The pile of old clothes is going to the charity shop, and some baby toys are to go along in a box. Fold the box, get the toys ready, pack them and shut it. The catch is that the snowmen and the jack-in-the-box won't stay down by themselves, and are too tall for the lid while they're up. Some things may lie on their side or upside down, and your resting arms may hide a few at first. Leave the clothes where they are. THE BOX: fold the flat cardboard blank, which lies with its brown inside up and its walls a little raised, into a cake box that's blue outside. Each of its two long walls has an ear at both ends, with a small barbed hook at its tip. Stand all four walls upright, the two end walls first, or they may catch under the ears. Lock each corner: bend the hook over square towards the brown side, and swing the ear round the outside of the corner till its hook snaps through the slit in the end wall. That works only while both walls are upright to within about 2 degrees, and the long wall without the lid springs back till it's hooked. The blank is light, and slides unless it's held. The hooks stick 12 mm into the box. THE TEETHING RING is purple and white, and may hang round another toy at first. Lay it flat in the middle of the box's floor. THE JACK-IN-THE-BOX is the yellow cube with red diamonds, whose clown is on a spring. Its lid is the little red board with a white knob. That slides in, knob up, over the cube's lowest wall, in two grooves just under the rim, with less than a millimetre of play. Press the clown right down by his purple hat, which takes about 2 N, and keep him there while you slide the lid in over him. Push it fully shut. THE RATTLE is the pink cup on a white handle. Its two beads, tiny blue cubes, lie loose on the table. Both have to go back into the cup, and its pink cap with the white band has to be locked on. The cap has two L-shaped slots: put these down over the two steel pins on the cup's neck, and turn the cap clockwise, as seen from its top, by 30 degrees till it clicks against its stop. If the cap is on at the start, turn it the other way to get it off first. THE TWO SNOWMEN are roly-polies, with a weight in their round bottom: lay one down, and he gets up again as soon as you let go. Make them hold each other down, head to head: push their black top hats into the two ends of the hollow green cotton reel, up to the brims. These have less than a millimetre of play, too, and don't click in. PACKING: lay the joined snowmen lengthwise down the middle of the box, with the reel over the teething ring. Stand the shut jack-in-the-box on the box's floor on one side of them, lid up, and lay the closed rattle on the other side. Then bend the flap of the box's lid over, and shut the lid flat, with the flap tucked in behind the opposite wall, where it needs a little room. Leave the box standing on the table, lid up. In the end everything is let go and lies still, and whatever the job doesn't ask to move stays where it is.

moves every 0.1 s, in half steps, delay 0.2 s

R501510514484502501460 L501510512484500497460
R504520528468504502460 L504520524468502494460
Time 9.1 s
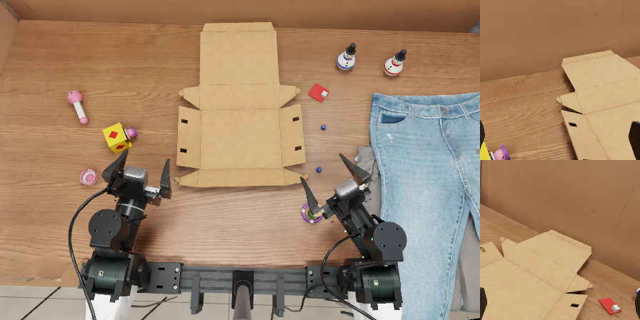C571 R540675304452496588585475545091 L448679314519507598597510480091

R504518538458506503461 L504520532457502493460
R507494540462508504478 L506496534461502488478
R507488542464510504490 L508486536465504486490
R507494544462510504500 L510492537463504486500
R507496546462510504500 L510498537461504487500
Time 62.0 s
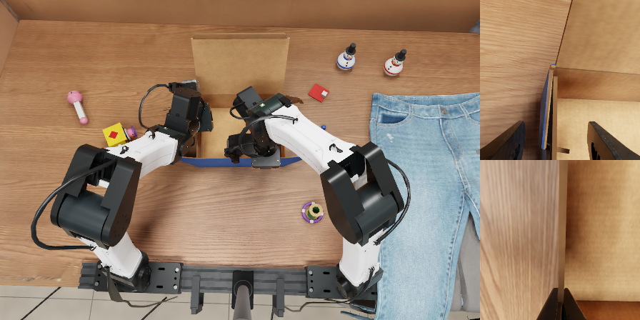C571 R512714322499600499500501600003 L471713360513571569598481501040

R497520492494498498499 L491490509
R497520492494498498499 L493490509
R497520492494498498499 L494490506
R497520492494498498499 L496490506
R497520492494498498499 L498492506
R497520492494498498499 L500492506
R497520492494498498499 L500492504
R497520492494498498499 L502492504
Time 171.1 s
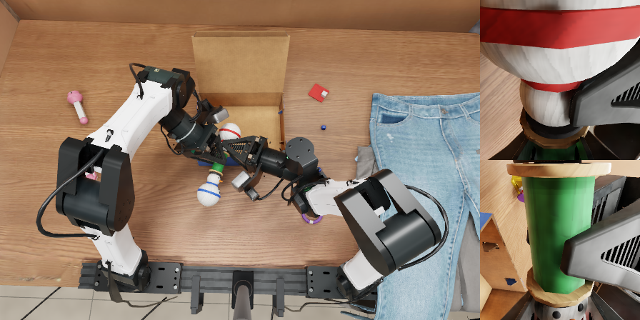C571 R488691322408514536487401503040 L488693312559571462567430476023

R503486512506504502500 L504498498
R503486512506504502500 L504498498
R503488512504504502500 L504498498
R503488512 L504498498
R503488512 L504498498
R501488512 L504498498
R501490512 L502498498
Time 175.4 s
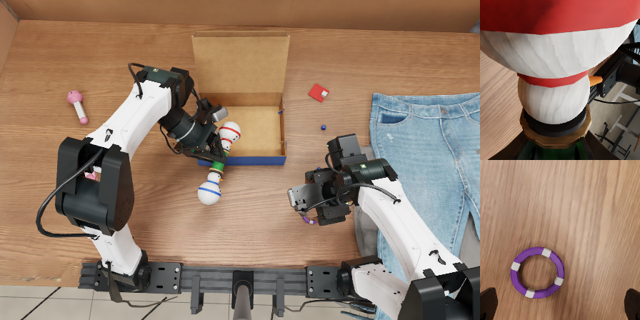C571 R541710293472596502481492598078 L488693313560570462567430476023

R539518483489510479500
R539518483489510479500
R537518484489508481500
R537518484489508481500
R531516488491506483500
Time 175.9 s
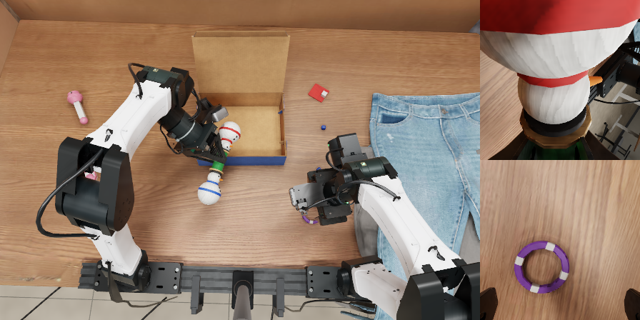C571 R542710293474597501483494598078 L488693313560570462567430476023

R526512492493504486500
R518508495495502490500
R510504495
R504502496
hold
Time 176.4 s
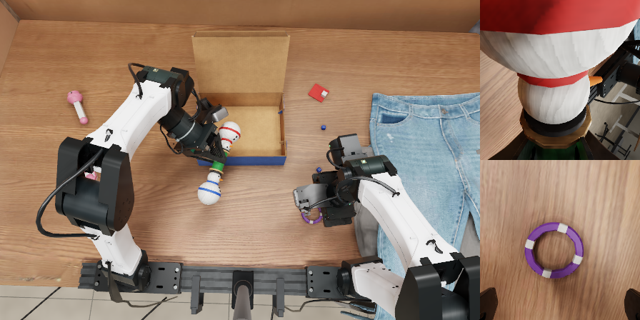C571 R547712291482598498485500599078 L488693313560570462567430476023

hold
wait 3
R492524495500500504500
R487542489
R487548483494500504500
R487544481492500505500
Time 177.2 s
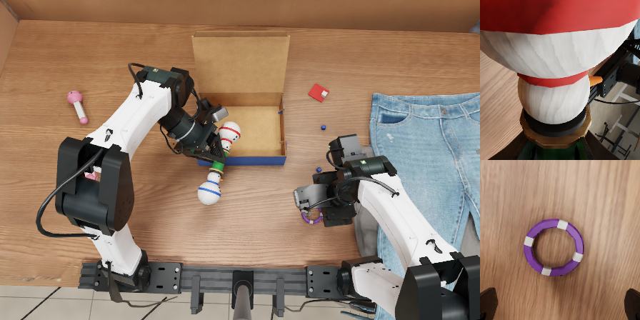C571 R547714292483599499486499599078 L488693313560570462567430476023

R483538487496498504500
R483534487496498504500
R483530485496498504500
R485526487496500504500
R487518487496498504500
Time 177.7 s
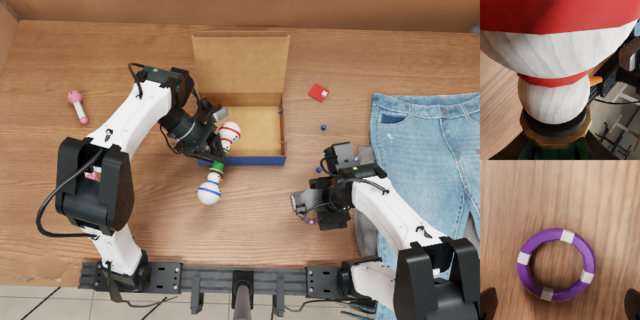C571 R546722291483599498487500599078 L488693313560570462567430476023

R487518489496498504500
R487520491
R487522489496498504500
R487518487496498504500
R487514487
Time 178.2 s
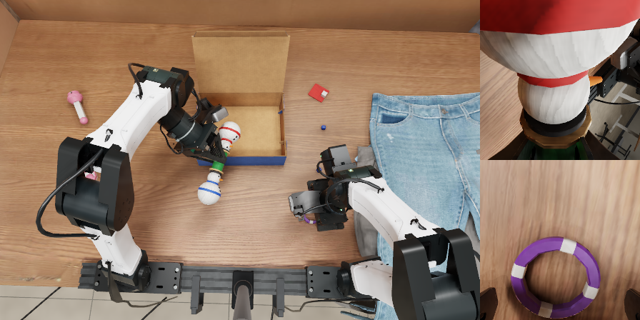C571 R545725290483599498487500599078 L488693313560570462567430476023

R489510489
R489508489
R489506491
R489506491498498504492
R489506491498498504492
R491504491498498504484
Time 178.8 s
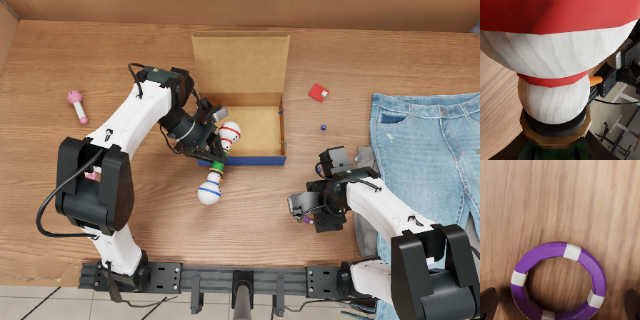C571 R545726290483599498487500599076 L488693313560570462567430476023

R494502494498498504484
R496502496498500502484
R498502496498500500484
R500502496498500500484
R500502496498500500492
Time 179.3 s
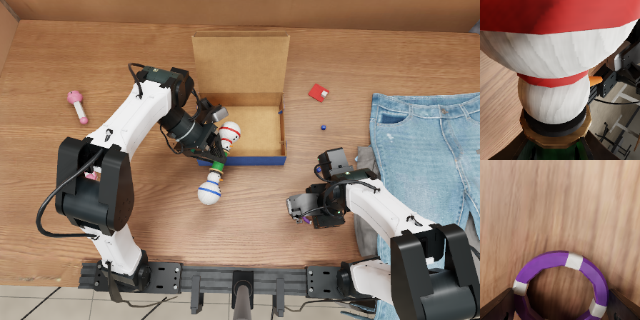C571 R544726289481598497486500599055 L488693313560570462567430476023

R500502496498498500492
R500502496498498500492
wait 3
R496474502500500500490 L473500512500488500490
R492450507500502500490 L446500526500478500490
R489432519 L430498533502472500490
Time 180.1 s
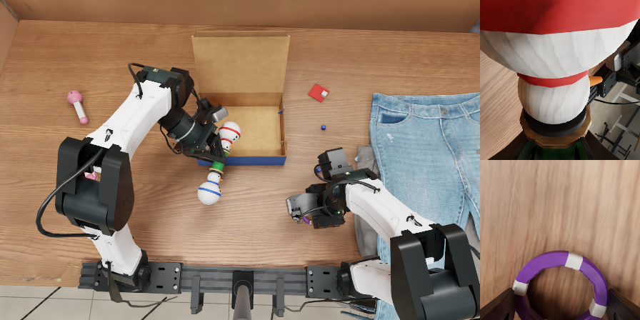C571 R544726289481598496486502599055 L487693313560570462567430477023

R474416564516510503490 L424492539506470500490
R465414580518516503490 L426490535508472499490
R461418581516520501490 L428486537508472499490
R457428579512524499490 L426486537510472499490
R455436579510528499490 L426486537510472499490
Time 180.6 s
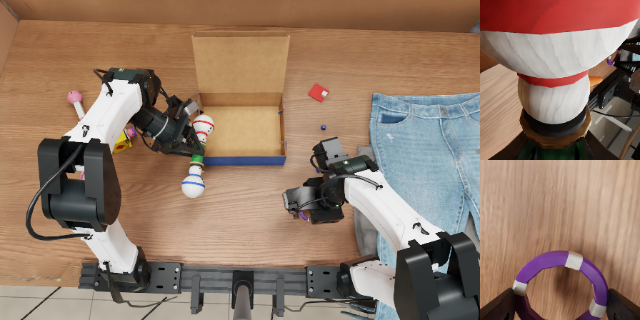C571 R540716291481598493488505599055 L473695319566570473571430493023

R455438581510530499490 L424486535510472499490
R453442583508532497490 L424486537510472501490
R451448585508532497490 L424486539510472501490
R452454587510532497490 L425486541508472501490
R454458587510532497490 L448486535510482501490
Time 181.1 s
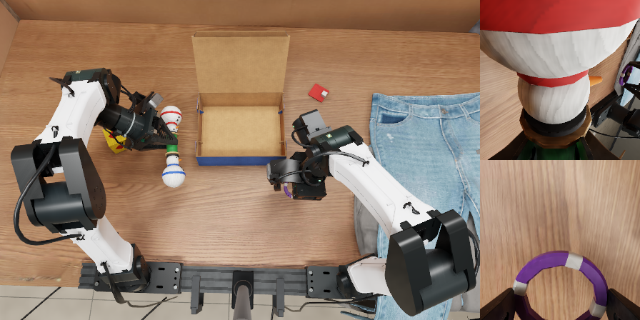C571 R528706304481598496503505600055 L456695326571569489570430510023

R454458589510534495490 L472486528510490501490
R454460589512534495490 L491490521508498501490
R454464591512534495490 L495490518506498502490
R456468591512534495490 L495490518506498502490
R456470591512534495490 L495490518506498502490
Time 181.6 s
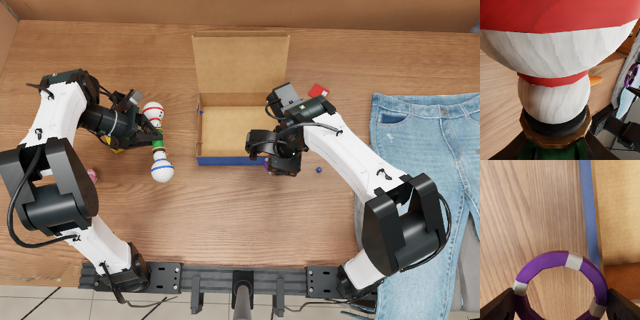C571 R517702318481598499519505598055 L450694328571570495570430514023

R454478589510534493490 L497492516506500502490
R454484591512532495490 L497496510
R458490587512532495490 L498500506
R476486566512524495490
R482488557512522495490
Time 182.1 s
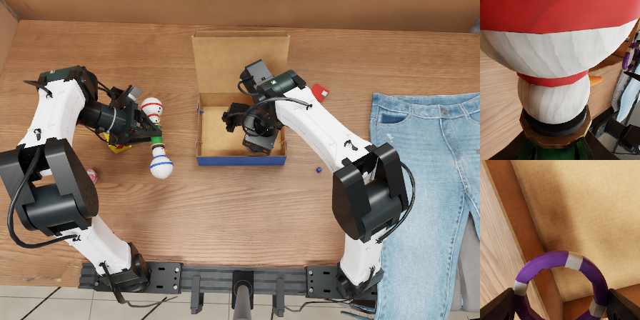C571 R505703332482598502536505593055 L450693330571570497570430513023

R485490553512518495490
R483494553512516497490
R489494549512514495490
R491490547512512497490
R493486545512512497490
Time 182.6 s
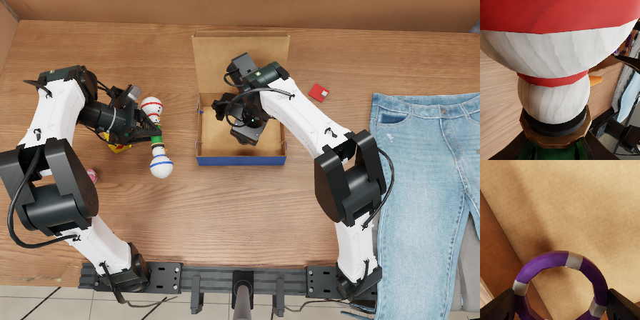C571 R501706338484599502544506590055 L450693330571571498570430513023

R493484541512510497490
R494484538512510497490
R494486538512508497490
R496486536512508495490
R500482534512506495490
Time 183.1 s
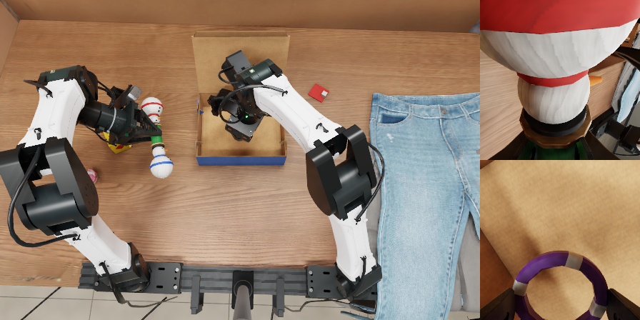C571 R499708341484599503548505588055 L450693330571570497570430513023

R502480530512506497490
R504476528514504497490
R506476526512504497490
R506476526512504497490
R506476526512504497490
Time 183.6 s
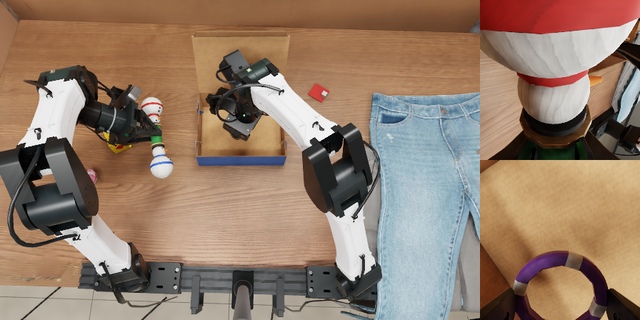C571 R498709342484599503549505587055 L450693330571570497570430513023

R505480522510504497490
R505486516508502497490
R505490510
R502492506
R502494504
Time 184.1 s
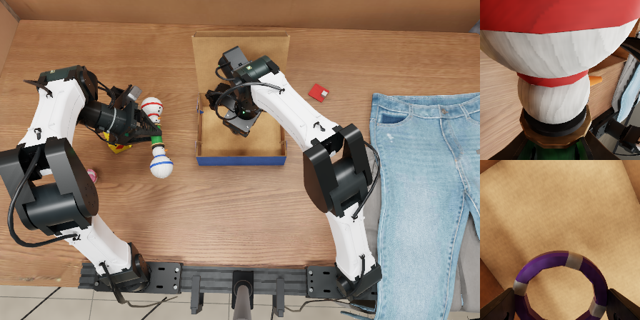C571 R498707344486599507550501587055 L450693330571570497570430513023

R500496502
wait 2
R500522502
R500546504
R502548498
R509564483492500497490
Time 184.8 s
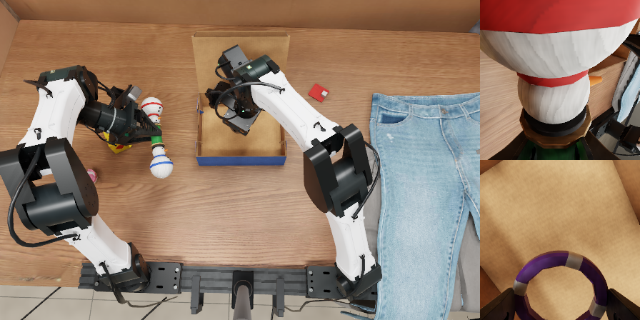C571 R497707347484598512550498586055 L450693330571570497570430513023

R507568486492498497490
R509570483490498497490
R509570481490498495490
R509566481490498495490
R509562481492500495490
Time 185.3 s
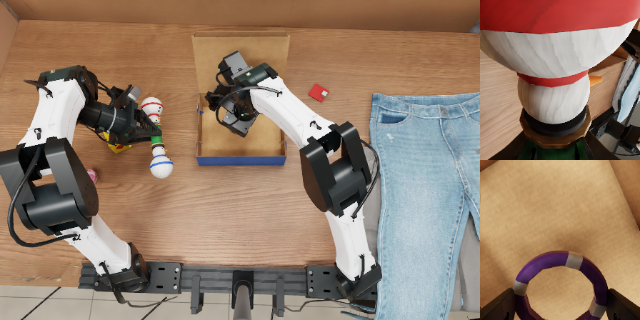C571 R497714347484598512550497586055 L450693330571570497570430513023

R509556481492500495490
R511554481492498495490
R511554483490500497490
R511554481490500497490
R509554479490498495490
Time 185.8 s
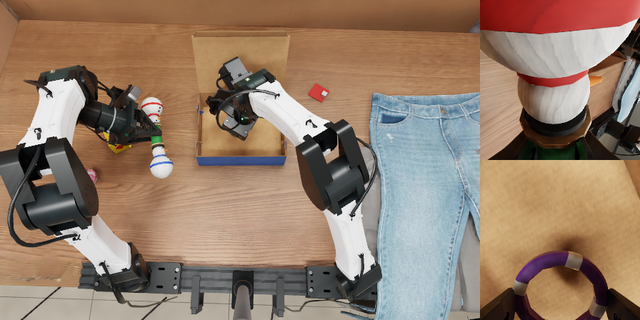C571 R497718348484598512550497586055 L450693330571570497570430513023

R509546479492498495490
R509542481492498497490
R511536481492500497490
R511536481492500497490
R509534481492498497490
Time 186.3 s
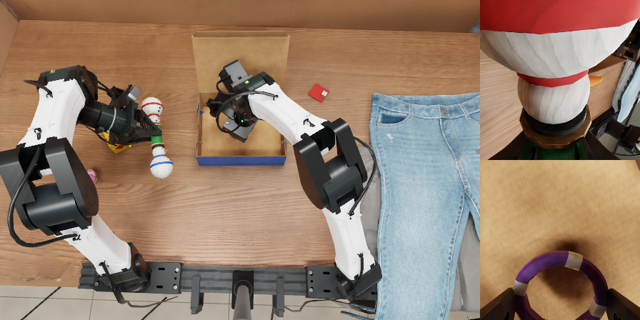C571 R497720347484598512550498586055 L450693330571570497570430513023

R509532481492498497490
R507526486494498496490
R503518490
R502510496
hold
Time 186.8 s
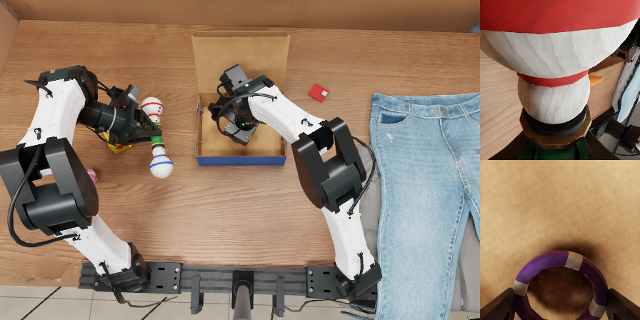C571 R498724345486599509550499587055 L450693330571570497570430513023

hold
R500498500500500500514
R500498500500500500512
R500496500500500500507
hold
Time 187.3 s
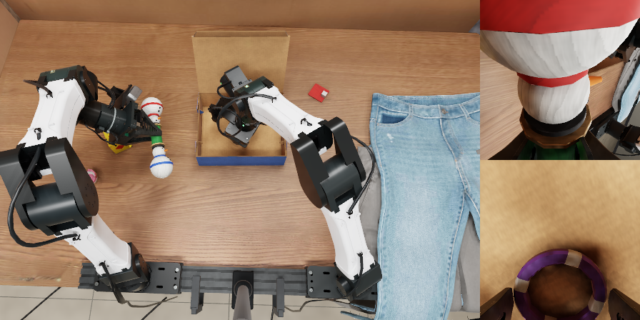C571 R498725345486599509550499587067 L450693330571570497570430513023

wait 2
R502468500 L514494503505512508490
R504440500 L529490508511526513490
R498412506 L539486512515536519490
R489386523510500507500 L545486507515542521490
R488370525515500509500 L542494505514542523490
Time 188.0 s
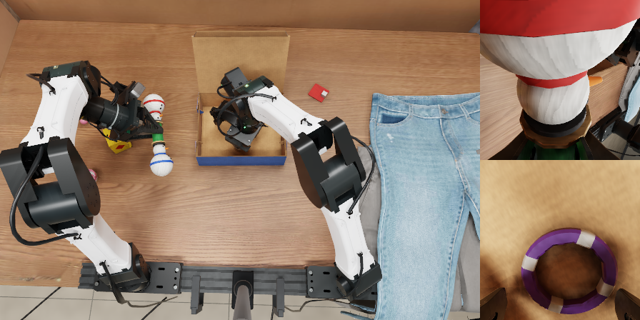C571 R500723341490599502550503586066 L453691332567574495575433502023

R490362525517500509500 L536498506516542525490
R508364532521500517492 L530502504514538525490
R529372540526500522492 L524504502512534523490
R547378541524502525484 L520504505511530521490
R560392534522502525484 L518506505511530521490
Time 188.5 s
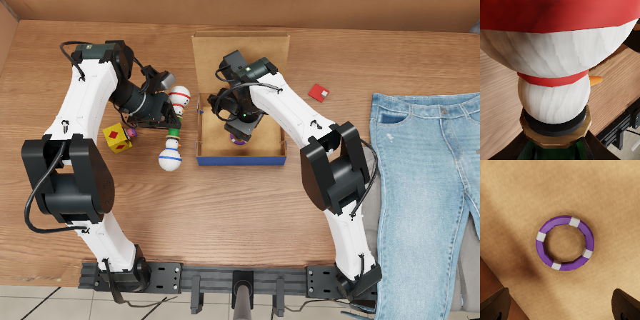C571 R501707344487599506550502587059 L462690334554583487579445475023

R562410528520500527484 L518506505511530521490
R562422522518496527491 L518506503509530521490
R566438524518496529500 L518506505511530521490
R566448524520496531500 L518506505511530521490
R568456524520496533500 L518506507512530523490
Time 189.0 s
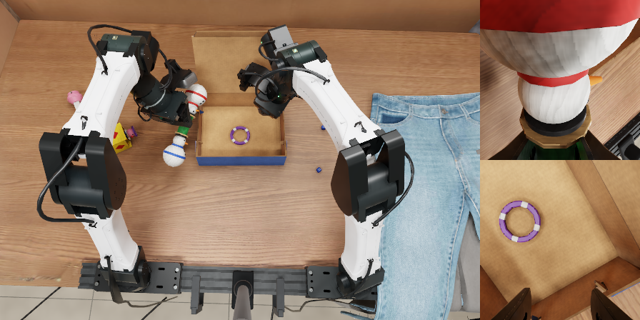C571 R515695351476596515554500584037 L467691336543589484578454458023

R566464522520494533500 L516506507512530523490
R566468522522494533500 L516508507514530523490
R563472520522494531500 L514508507514530523490
R561476518522494531500 L512508507514530523490
R559478520524492531500 L513506509514530523490
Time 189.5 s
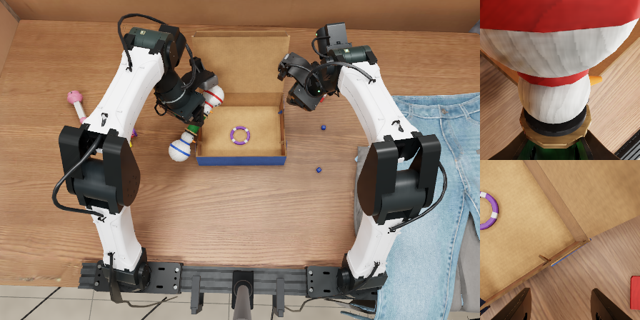C571 R535696359460588526556501583037 L474692337530594484571467439023

R557482520524492531500 L513506509514530525490
R556494522522492531500 L513506511516530525490
R551510521520494531500 L513508511516530525490
R549528519516494529500 L511508513516530525490
R545546513510494527500 L509508515516530527490
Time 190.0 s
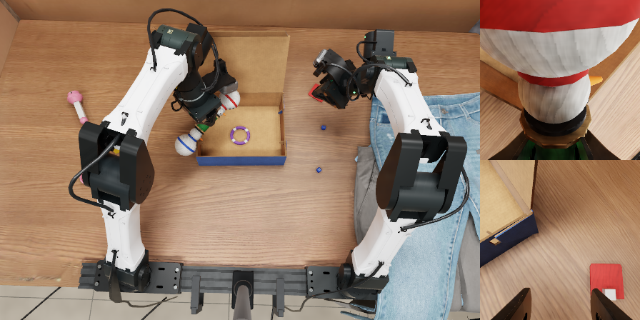C571 R550697366448576539557497582037 L481693339518597486561478424023

R543550513510494525500 L509508513516530527490
R539550513512494525500 L507506514518530527490
R537554512512494525500 L507506516518530527490
R535556512512494523500 L507506518518530529490
R533556510511496521500 L507506520518528529490
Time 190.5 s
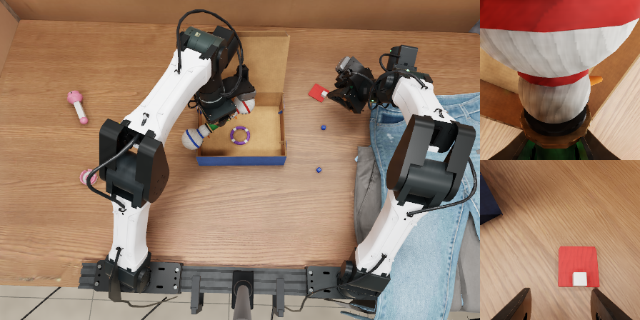C571 R562711370439566544558499582037 L487696340507599491546489412023

R519530509511496517500 L497504516516520523490
R504502504509496513500 L501506518518526527490
R496484504507496510500 L508508524522532531490
R494482504507496508500 L516516525524538533490
R496484504506496506500 L515518521522538531490
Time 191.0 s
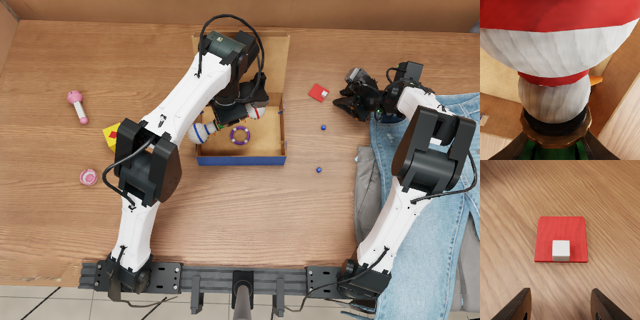C571 R567720371434560545557501582037 L491698342496600497531498405023

R496486504504498506500 L508512524522532529490
R498486504504498506500 L494500524520520525490
R498488504504498506500 L490496529522516523490
R500490504 L492494529521514521490
R502492504 L496496526519516521490
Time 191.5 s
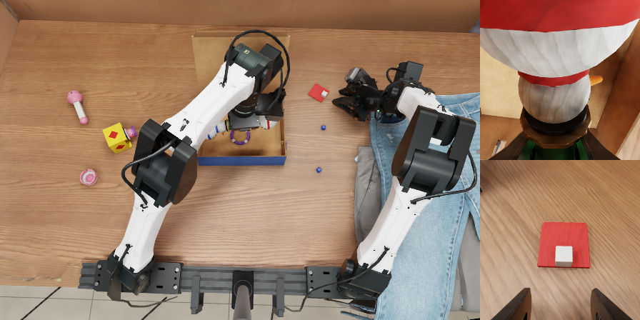C571 R566719370432558545556501583037 L497703342488599503513505401023

R504494504 L497500522519516521490
R504496504 L498500524519516521490
R502496504 L495500522519516521490
R502498504 L489498519515512521490
L485496519515508519490
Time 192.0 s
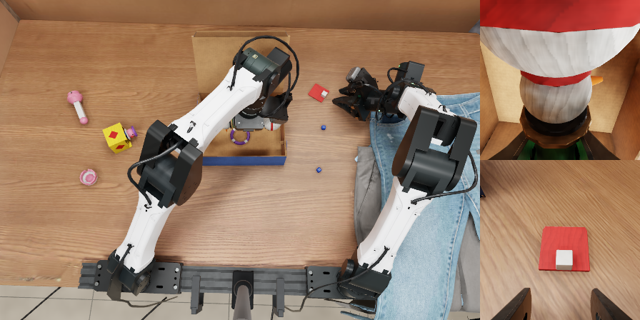C571 R566718371431557545556501583037 L500704343485598509503510401023

L481492519513504517490
L481488519515502515490
L483488519515502513490
L483486517515502513490
L483488515513502513490
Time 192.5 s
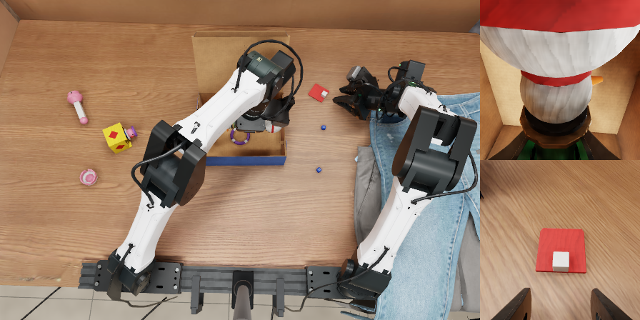C571 R567718371431557546556500583037 L500705344483598511500511401023

L485488511511500511490
L489490509509500507490
L492492507504500506490
L494494502
L498494502
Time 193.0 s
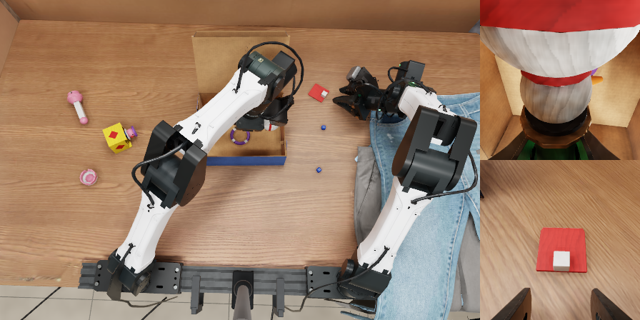C571 R566718371431557545556501583037 L498705345478596515499516401023

L502496502
L502496500
L502496500
hold
hold
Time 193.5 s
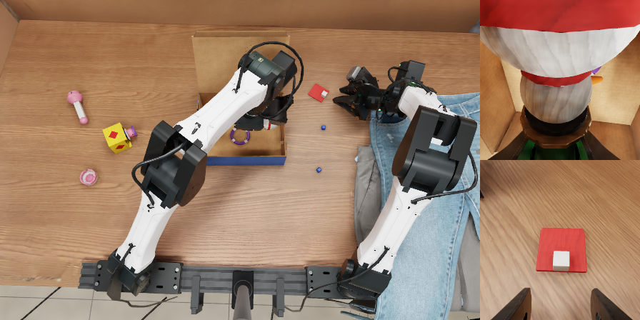C571 R567718371431557545556501583037 L498704346477596517498517401023

L502524500
L502548500500502498490
L500568496
L489574483492502505490
L489558483492502505490
L491552485494502504490
L491550487494502504490
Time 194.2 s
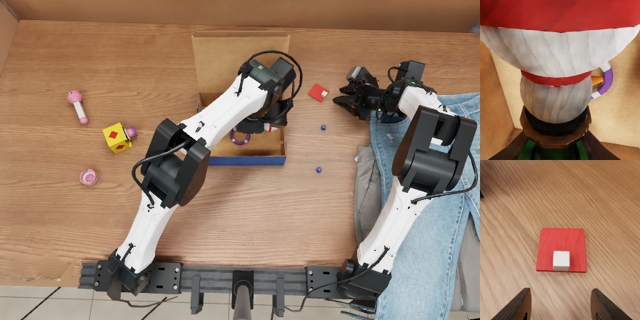C571 R567718371431557545556501583037 L499712347479596519499519402023

L491548487494502504490
L489546485492502505490
L489546485492500505490
L487544485492500505490
L487544485492500505490
